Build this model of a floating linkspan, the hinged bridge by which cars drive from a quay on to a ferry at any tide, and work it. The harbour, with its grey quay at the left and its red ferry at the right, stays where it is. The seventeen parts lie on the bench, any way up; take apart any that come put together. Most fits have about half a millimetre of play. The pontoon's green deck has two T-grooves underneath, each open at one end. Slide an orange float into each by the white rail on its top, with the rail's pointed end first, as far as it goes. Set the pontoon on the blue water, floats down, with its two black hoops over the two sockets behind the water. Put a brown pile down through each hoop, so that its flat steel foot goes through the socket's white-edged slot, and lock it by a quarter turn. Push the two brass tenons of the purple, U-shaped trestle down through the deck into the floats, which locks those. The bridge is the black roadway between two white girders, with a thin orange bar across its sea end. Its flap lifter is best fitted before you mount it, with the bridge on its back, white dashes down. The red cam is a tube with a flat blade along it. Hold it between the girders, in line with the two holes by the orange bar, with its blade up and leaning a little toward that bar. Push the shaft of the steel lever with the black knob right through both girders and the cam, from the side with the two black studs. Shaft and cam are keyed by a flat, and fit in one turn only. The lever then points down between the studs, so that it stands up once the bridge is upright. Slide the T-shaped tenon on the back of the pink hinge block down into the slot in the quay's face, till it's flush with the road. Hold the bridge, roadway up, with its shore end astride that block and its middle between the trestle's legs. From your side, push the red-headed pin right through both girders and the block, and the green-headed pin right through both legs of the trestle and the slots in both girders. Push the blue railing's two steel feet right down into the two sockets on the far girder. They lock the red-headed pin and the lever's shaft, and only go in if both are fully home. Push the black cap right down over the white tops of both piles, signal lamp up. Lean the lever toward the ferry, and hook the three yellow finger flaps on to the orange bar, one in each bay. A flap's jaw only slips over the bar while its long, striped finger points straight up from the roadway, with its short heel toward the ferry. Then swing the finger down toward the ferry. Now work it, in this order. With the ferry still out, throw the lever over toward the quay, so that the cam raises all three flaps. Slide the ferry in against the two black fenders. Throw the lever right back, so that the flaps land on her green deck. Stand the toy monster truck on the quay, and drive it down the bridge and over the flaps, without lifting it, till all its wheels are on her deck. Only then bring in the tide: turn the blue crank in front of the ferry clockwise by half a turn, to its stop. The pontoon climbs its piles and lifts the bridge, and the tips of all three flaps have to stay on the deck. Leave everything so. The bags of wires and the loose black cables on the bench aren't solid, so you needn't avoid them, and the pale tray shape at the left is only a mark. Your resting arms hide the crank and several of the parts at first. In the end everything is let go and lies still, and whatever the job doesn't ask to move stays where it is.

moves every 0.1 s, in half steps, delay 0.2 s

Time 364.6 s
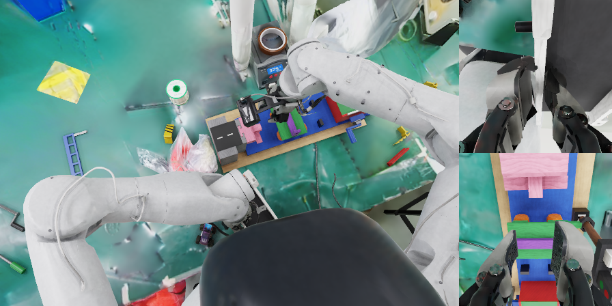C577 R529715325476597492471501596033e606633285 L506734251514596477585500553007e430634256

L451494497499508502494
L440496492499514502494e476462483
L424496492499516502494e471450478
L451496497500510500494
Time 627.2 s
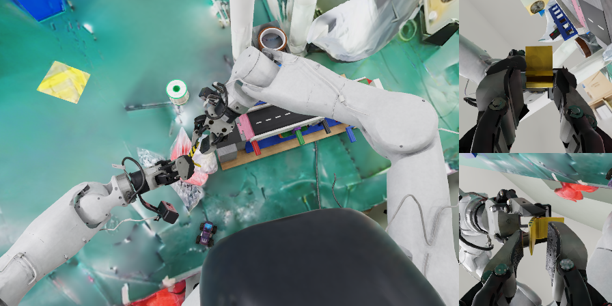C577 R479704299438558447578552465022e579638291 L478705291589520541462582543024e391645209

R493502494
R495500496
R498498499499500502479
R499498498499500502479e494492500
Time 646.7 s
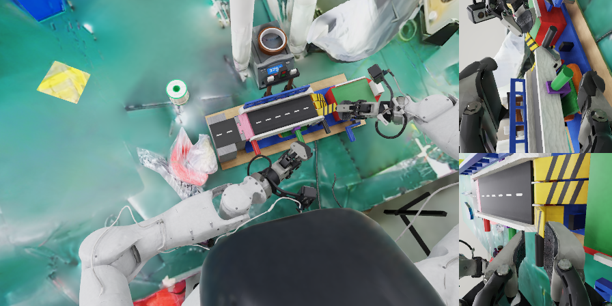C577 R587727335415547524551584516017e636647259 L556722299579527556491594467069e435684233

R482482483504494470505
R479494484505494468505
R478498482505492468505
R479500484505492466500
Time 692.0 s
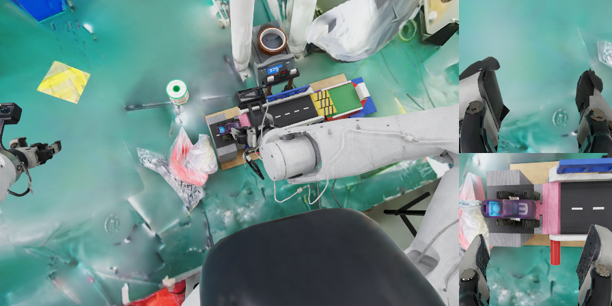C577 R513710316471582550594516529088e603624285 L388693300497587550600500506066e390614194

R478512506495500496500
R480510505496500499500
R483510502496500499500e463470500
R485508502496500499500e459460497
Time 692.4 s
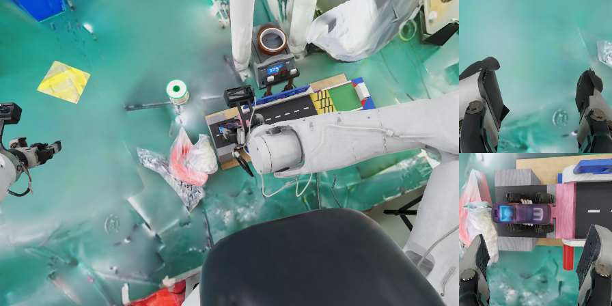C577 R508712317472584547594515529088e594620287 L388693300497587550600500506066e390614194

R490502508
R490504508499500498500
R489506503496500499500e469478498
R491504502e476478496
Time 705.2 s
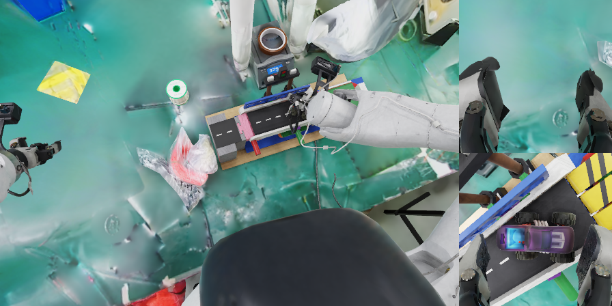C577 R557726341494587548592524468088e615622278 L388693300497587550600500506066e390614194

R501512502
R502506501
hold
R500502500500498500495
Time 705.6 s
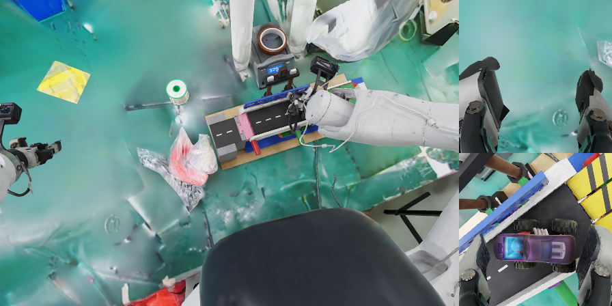C577 R558728342494587548592524468088e614623279 L388693300497587550600500506066e390614194

R500502500500498500495
R500500500500500500492
R500500500499500502492
R498500499499500502492
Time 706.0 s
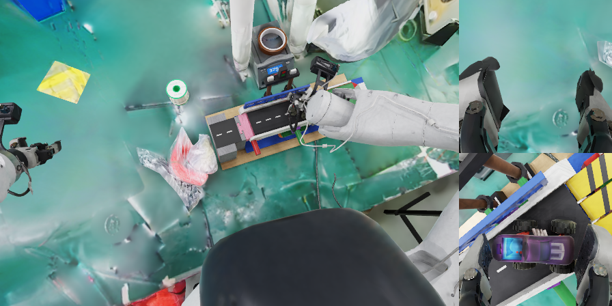C577 R558728342494587548592524468083e614623279 L388693300497587550600500506066e390614194

R498500499500500500495
R500498500500500500506
hold
hold
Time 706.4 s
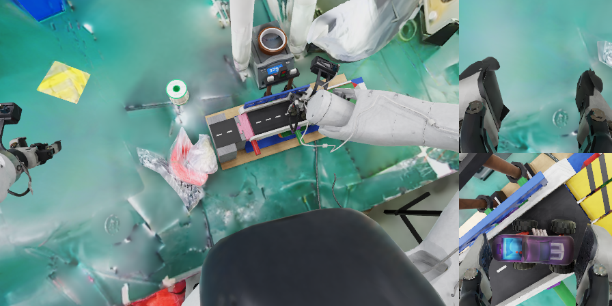C577 R558728342494588548592524468083e615623279 L388693300497587550600500506066e390614194

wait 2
R499502498502490501500
R497504497502482501500
R498506493502480501504
R498506493502478501500
R500506492502478501500
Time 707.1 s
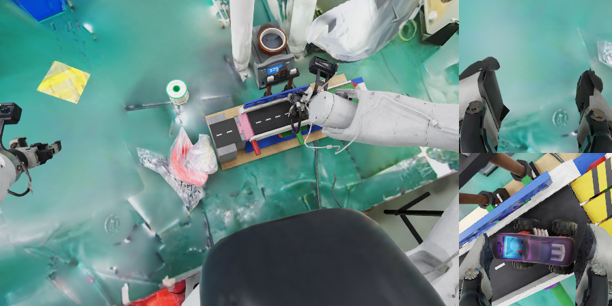C577 R557728342489587549594525478081e615622278 L388693300497587550600500506066e390614194

R504504495502478501504
R504506495500478500500
R504506495500476500500
R505506495502476499500
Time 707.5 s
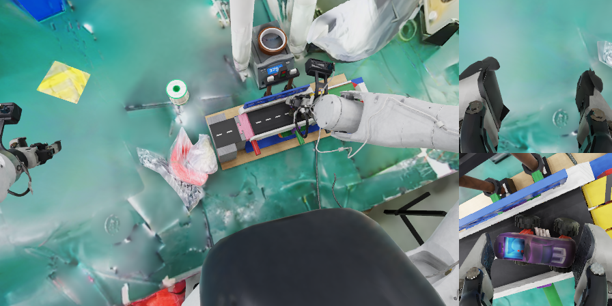C577 R556728341479585547596526496079e617621277 L388693300497587550600500506066e390614194

R509508496502476499500e515504492
R511508497502476499500e515506492
R511508497500478500500
R511508497501476498500
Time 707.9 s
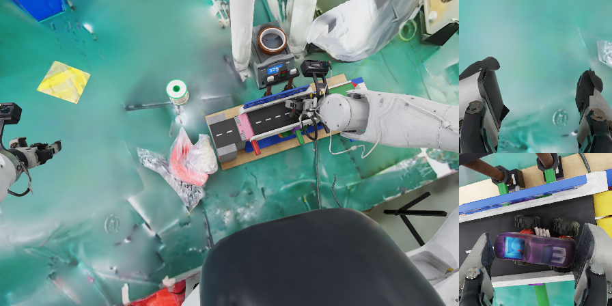C577 R555728341469584545595527515079e618620276 L388693300497587550600500506066e390614194

R511508497501476498500
R513508497501488498500
R513508499
R509508498
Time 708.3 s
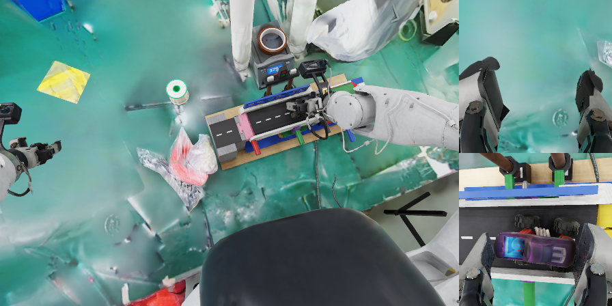C577 R555728341462583541592527530079e619620275 L388693300497587550600500506066e390614194

R509508496
R509508496
R509508496
R507508498
R507508498
R507508496
R507508496
R507508498
R507508498
R507508496
R507508496
R507508498
R507508498
R510506501500494500500
R514504504502486501500
R519506505502488501500
R524506504500492500500
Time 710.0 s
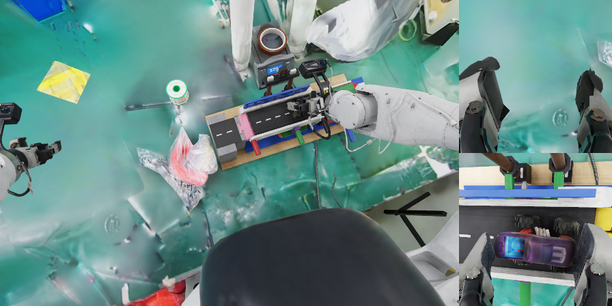C577 R555728341459582540590527535079e620620275 L388693300497587550600500506066e390614194

R524506504498494499500
R524506504
R520506503
R518506503
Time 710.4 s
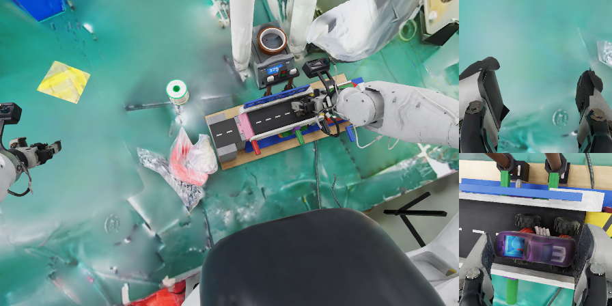C577 R559729342457582538588528539078e621620274 L388693300497587550600500506066e390614194

R518506503
R518506503
R512506501
R509504498
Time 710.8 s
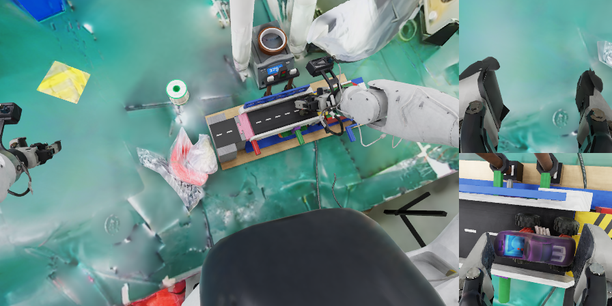C577 R561729343457582538588528539078e621620274 L388693300497587550600500506066e390614194

R507504498
R505504497
R503504497
R503504497
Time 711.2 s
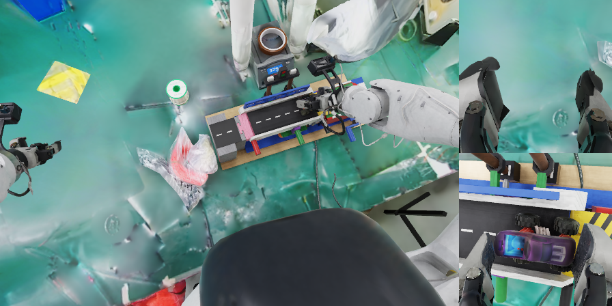C577 R562729343457582538588528539078e622620273 L388693300497587550600500506066e390614194

R502504499
R502504499
R502504499
R502504499
R502504499
R502504499
R502502499
R502502499
R512504501
R521506506
R529506508
R531506508499502502500
R529506506
R531508507
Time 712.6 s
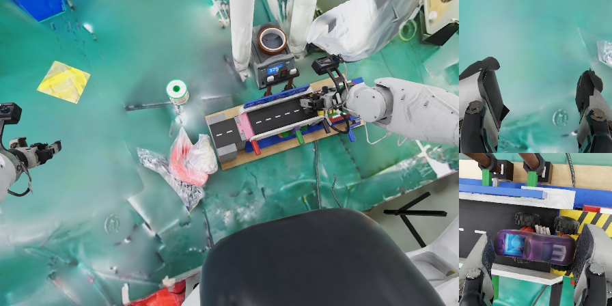C577 R566729345457582538587528539078e623621273 L388693300497587550600500506066e390614194

R529508506499500502500
R529508506
R531508507497502503500
R529508506e515518492
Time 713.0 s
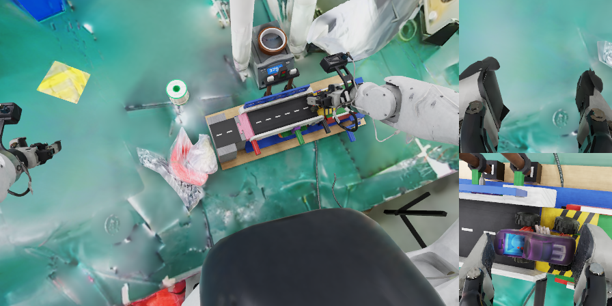C577 R571730346455581538587530539078e625623271 L388693300497587550600500506066e390614194

R531510507496502505500e515522492
R526510505497500510500
R525508507
R526508505500502500500
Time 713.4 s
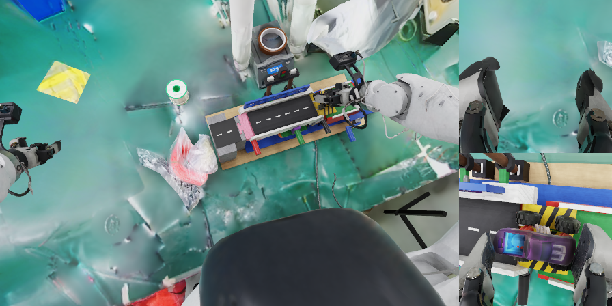C577 R577731348452580537586534539077e627625270 L388693300497587550600500506066e390614194

R528508505500502492504
R529508506501500488500
R533510507505500483500
R532510505505500481500
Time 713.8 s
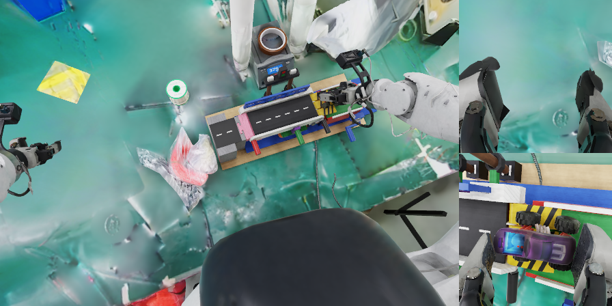C577 R581731349454580537587532539077e627626270 L388693300497587550600500506066e390614194

R519508499501500488500
R511508497501500490500
R513510497501500488500
R511508497503498490500
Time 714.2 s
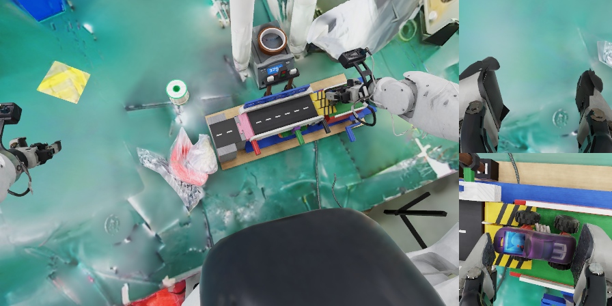C577 R586732351463584540590521539077e627625270 L388693300497587550600500506066e390614194

R509506496e505506495
R511506497
R513506499
R513506499
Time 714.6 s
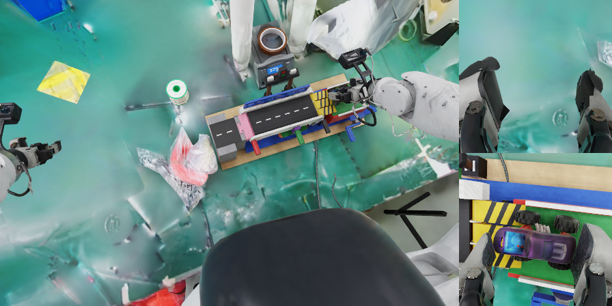C577 R588733352466584542590517540077e627624270 L388693300497587550600500506066e390614194

R509506498
R504506495
R502506494
R501506496
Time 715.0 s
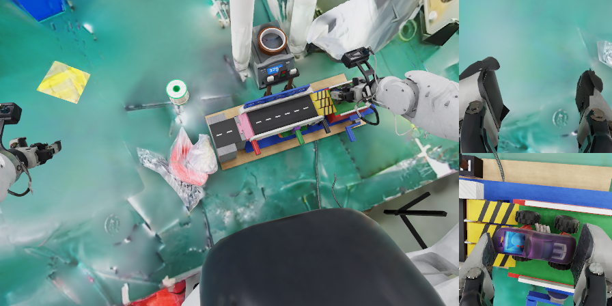C577 R590733352466584542590517540077e627625270 L388693300497587550600500506066e390614194

R501506496
R500506494
R500506494
R500506494
R500506494
R500506494
R500506494
R500506494
R500506494
R505506497
R511506499
R516506500
R517506498
R517506498
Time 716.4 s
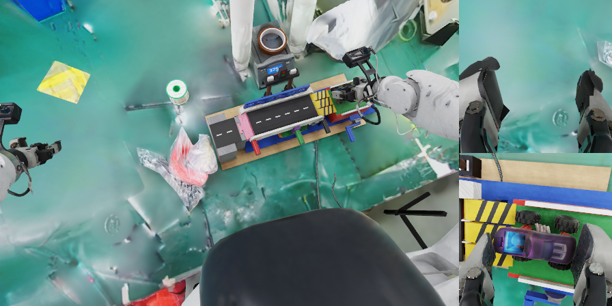C577 R591733353466584542590517540077e628625270 L388693300497587550600500506066e390614194

R516506500
R516506500
R517506498
R511506497
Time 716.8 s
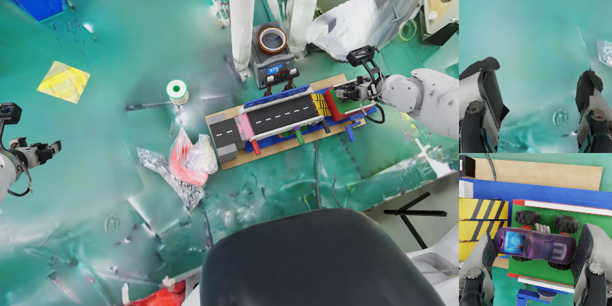C577 R594733354466584542590517540077e628626269 L388693300497587550600500506066e390614194

R505506495
R504506495
R504506495
R504506495
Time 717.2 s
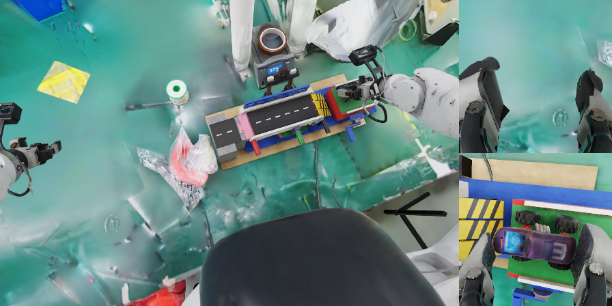C577 R595733354466584542590517540077e628625269 L388693300497587550600500506066e390614194

R504506495
R504506495
R504506495
R504506495
R504506495
R504506495
R504506495
R504506495
R501486496
R500464500
R468454497
R437450497
R446468493
R444478493
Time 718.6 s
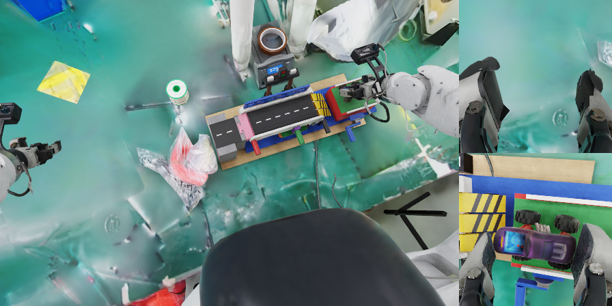C577 R594728352468586540591516539077e629623267 L388693300497587550600500506066e390614194

R433482488
R420480482e502502499
R421478485e502504499
R420480482
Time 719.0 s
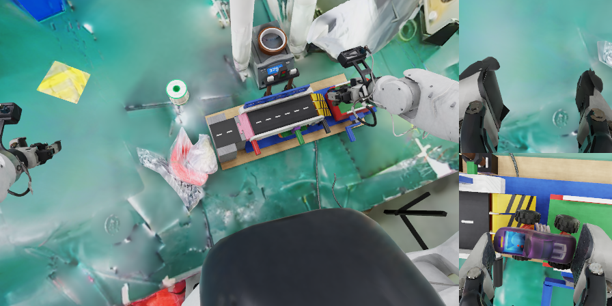C577 R582726348468586540591515539077e629621267 L388693300497587550600500506066e390614194

R422482481
R420480482
R418482482
R420484482e486504515
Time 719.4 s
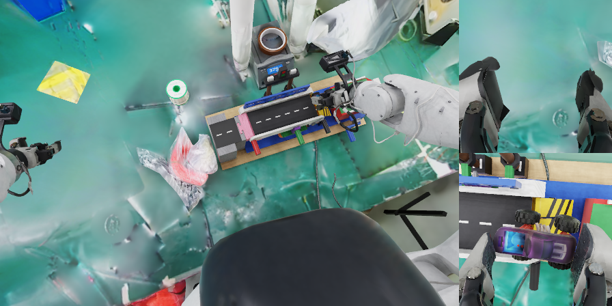C577 R570724344468586540591516538077e628621268 L388693300497587550600500506066e390614194

R422484483e486508515
R420486480
R420486480
R420486480
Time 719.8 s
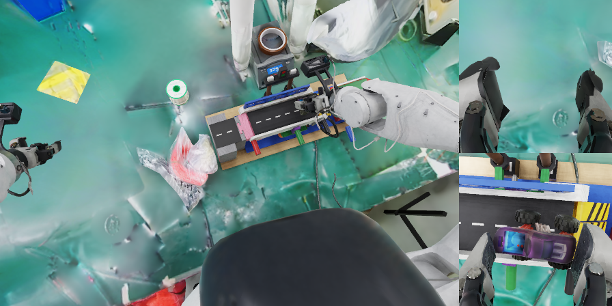C577 R558723340468586541591516538077e625621271 L388693300497587550600500506066e390614194

R418484480
R420484480
R420486480e473514522
R420486480e473518524
